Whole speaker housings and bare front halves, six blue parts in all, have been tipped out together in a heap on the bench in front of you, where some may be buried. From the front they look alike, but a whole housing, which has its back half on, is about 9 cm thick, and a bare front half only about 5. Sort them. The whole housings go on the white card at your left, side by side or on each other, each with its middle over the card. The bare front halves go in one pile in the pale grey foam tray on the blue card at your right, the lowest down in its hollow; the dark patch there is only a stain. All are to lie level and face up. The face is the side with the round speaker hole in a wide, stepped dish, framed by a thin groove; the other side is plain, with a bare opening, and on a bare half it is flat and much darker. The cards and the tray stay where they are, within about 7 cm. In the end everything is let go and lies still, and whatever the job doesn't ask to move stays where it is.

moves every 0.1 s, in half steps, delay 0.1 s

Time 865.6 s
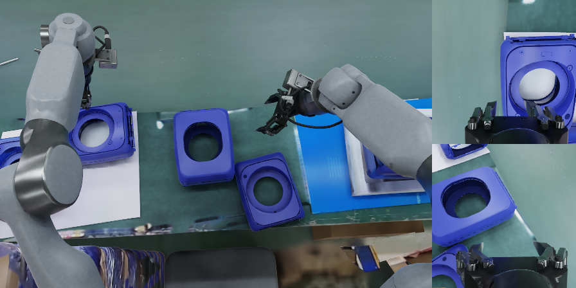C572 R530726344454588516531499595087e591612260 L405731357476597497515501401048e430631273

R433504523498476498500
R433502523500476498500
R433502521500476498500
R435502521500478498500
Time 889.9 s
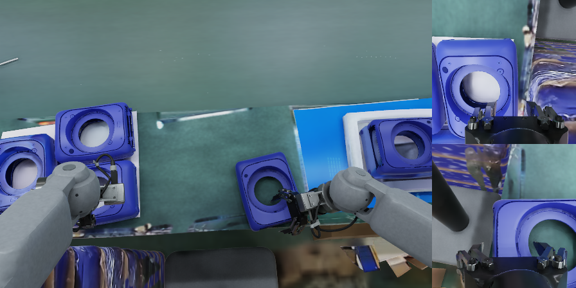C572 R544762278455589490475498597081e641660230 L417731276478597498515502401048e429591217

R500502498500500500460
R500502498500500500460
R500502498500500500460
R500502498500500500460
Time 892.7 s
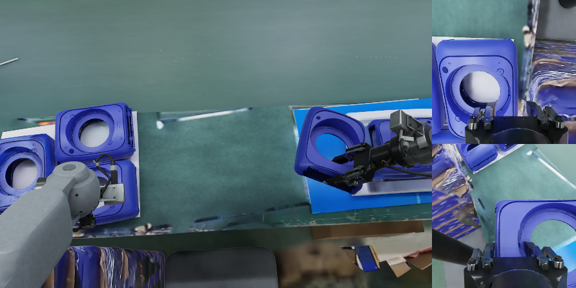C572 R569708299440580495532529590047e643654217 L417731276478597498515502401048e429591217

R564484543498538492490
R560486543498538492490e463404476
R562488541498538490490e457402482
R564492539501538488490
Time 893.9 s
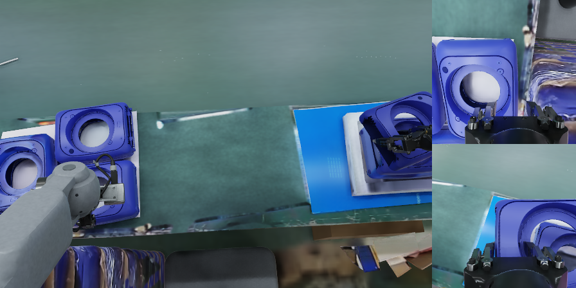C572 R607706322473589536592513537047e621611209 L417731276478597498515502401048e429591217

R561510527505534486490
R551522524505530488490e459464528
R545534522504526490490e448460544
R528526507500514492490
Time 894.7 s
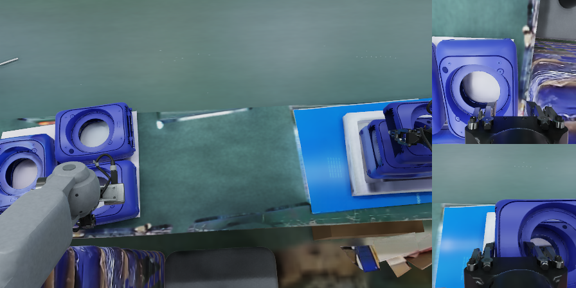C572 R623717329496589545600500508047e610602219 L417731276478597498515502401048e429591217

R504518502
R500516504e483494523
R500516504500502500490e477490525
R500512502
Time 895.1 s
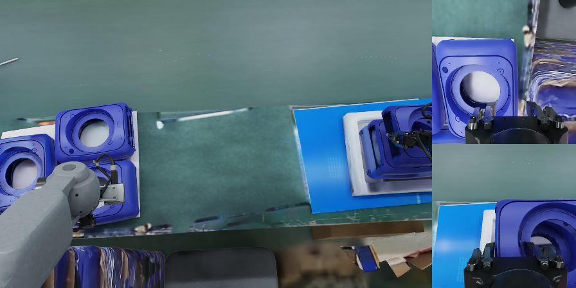C572 R624721329497589545600500506047e607601224 L417731276478597498515502401048e429591217

R500508504
R500506504
R500506504e487496513
R500506504e485494515
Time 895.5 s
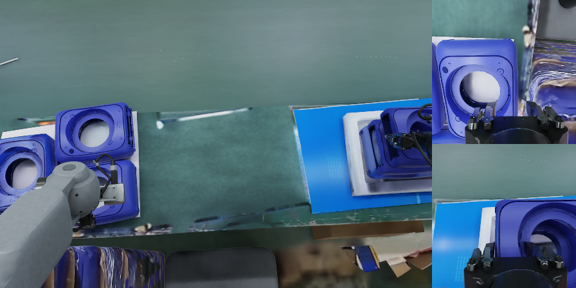C572 R624724329498589545600500506047e605601226 L417731276478597498515502401048e429591217

R500506504
R498502504
R498498504
R498494506
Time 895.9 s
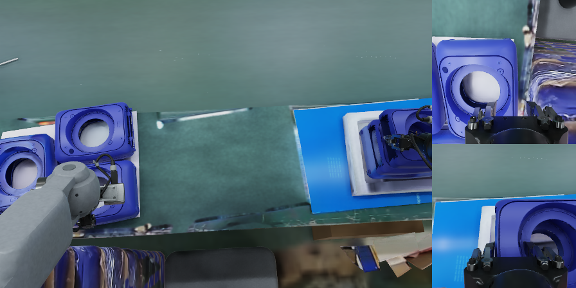C572 R624726329498590544600500506047e604601228 L417731276478597498515502401048e429591217

R500494506
R500494506
R500496504
R500496504
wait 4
R498510498502498498490
R498522496
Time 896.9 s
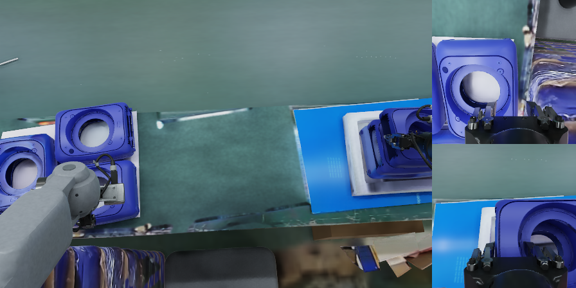C572 R624725330498589546600499506047e604601228 L417731276478597498515502401048e429591217

R498530494
R500532494
R500526496
R498522496
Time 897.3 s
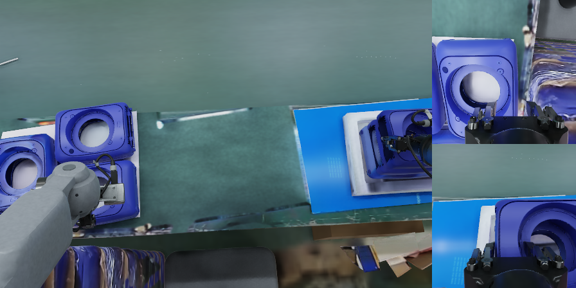C572 R624729329498589546600499507047e605602230 L417731276478597498515502401048e429591217

R498514496500498500516
R498508496500498502516
R500506498498500502513
R502506496
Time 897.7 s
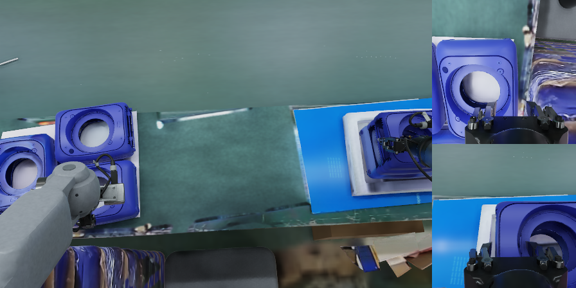C572 R624731330498588547600499508059e606603230 L417731276478597498515502401048e429591217

R500506496
R498506494
R498506496
R501480484
R501452472
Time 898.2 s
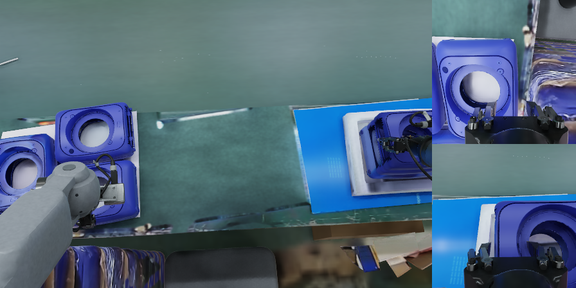C572 R624731329497589546600500507061e605602229 L417731276478597498515502401048e429591217

R503416476
R503398478
R505392486
R506396492
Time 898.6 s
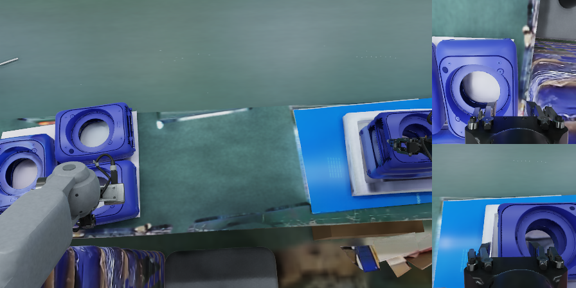C572 R623715323496589545600500507061e599596220 L417731276478597498515502401048e429591217

R506414496e439468483
R506428498e436472497
R508464498
R506490500
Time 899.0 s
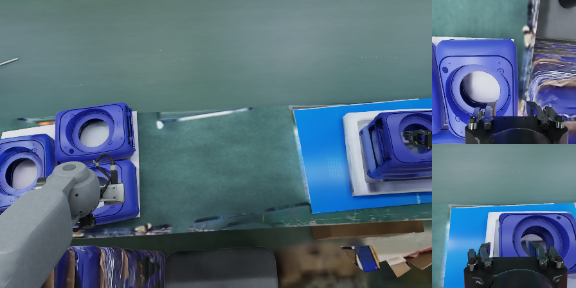C572 R624699322497589546600500508061e590591216 L417731276478597498515502401048e429591217

hold
hold
hold
hold
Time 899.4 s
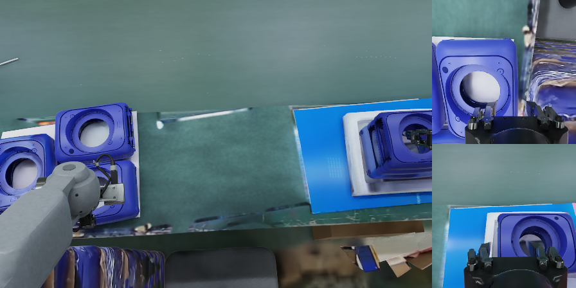C572 R624699322497589546600499507061e589590216 L417731276478597498515502401048e429591217

hold
hold
hold
hold
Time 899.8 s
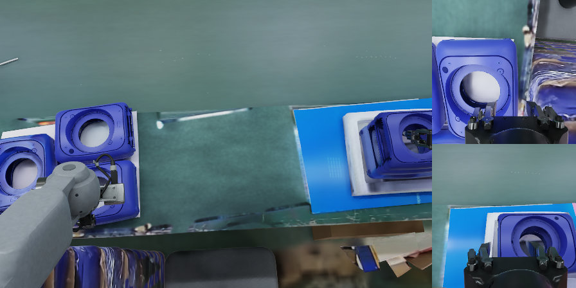C572 R624699322497589546600499507061e589590216 L417731276478597498515502401048e429591217

hold
hold
hold
hold
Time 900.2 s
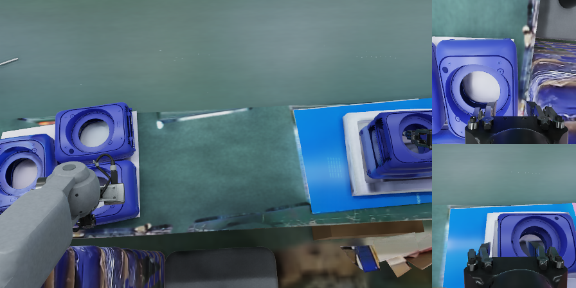C572 R624699322497589546600499507061e589590216 L417731276478597498515502401048e429591217

done
